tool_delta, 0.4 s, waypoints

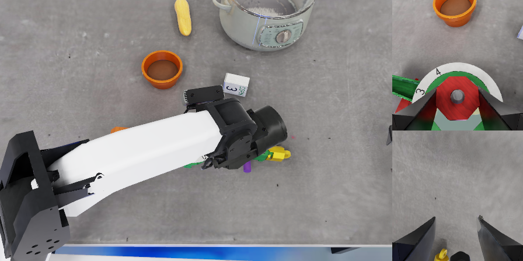R 370 547 236, 8 92 39, 13 38 -92, 42. L 5 571 309, -28 74 61, 95 14 28, 40. Camera 706, 1 89 46, 100 -2 0

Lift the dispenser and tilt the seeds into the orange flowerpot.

R504496498502502500501 L550512494479515518460
